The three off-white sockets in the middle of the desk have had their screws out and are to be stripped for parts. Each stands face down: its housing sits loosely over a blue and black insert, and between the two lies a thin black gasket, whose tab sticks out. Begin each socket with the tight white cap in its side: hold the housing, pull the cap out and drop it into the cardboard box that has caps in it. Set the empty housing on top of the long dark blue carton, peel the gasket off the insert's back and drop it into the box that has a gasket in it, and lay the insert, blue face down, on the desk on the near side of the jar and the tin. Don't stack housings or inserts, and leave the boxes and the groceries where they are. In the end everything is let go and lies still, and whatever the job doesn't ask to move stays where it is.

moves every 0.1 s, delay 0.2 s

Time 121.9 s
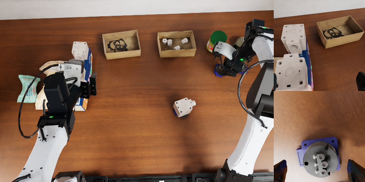C569 R590715361475597506544505590069 L458682337516548586598500481089

R493457497505487503500 L532500490500509499500
R490450497506485503500 L541500488501512499500
R493457502508488502500 L529498492501508499500
R489463498508487502482 L530499491501509499500
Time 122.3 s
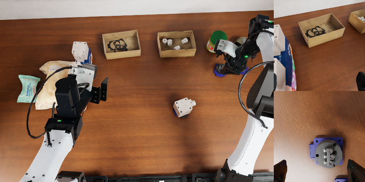C569 R589709358470595501533510594069 L469682334526548584595500470089

R485466491506486503482 L534498491501510499500
R481465485505484503491 L541498488502513498500
R486469489506487502500 L529497492502509498500
R482475486504486502500 L530498491501509498500
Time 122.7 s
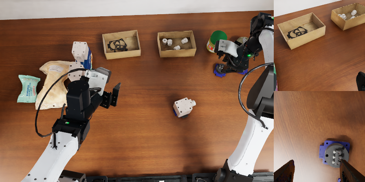C569 R586704354466594497522511597052 L480683330536548580591500459089

R479481481502485503500 L535498490501511499500
R475483477501483504500 L542499488501513498500
R480482484503486503500 L530499493501510499500
R481481484503486502500 L531502493500510499500
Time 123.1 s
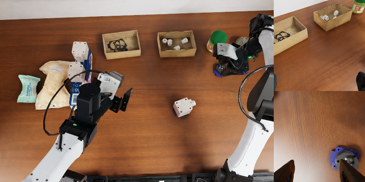C569 R582702348463592490508514599052 L491682327546546576585501448089

R479481481502485503500 L537502492500512499500
R476482476501483503500 L545501489500515498500
R481483483502487502500 L534498493500511498500
R481484482502487502500 L535494495501511498500
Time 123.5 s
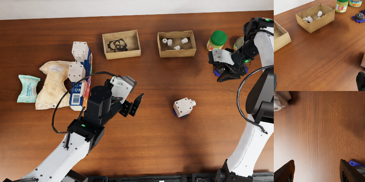C569 R576702342461590483494517598052 L501685323555547569578500438089

R480485478501486502500 L541490495503513497500
R476485473500483503500 L548489493503515497500
R480485481502487502500 L537489496503512497500
R482489483502488502500 L538490496503512497500
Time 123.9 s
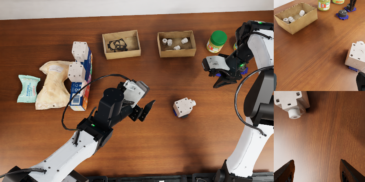C569 R571701335461588474481520596052 L512686319563548561570499429089

R482494481502488501500 L542491495503513497500
R479498478501487502500 L549493492503515498500
R483495485502489501500 L537493495503512498500
R488497492504493500500 L534501497503512498500
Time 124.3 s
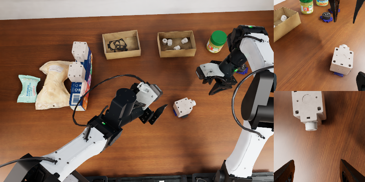C569 R565703328462586466469523592052 L523687316571547553561498421089

R491500496505496500500 L535511498503513497500
R491502494504498500500 L539519496502514498500
R492497496504498500500 L529514496501511499500
R494491499504499499500 L522512499502510499500
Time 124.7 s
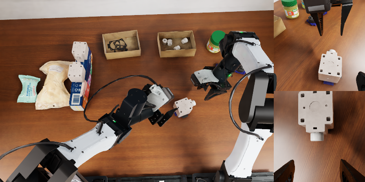C569 R563707325463586464464522591052 L532692315577545546552498415089

R495487501504499499500 L518509503503510497500
R496487502504499499500 L516514503503510498500
R496488502504499499500 L514514502502509498500
R496488502504500499500 L511508503502507498500
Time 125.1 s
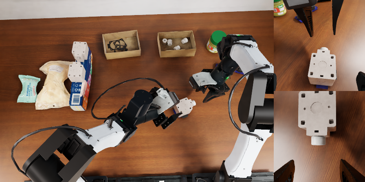C569 R562708324463586464464522590052 L537698314580545539545498411089

R497489501503500500500 L509506504502505499500
R499494501 L508505506502503498500
L508505507502503498500
L507507506
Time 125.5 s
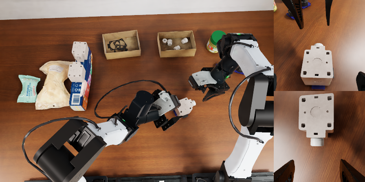C569 R561705325464587467463519591052 L538702313582544536541498409089

L507506506
L507506506
L507503506
L506501506
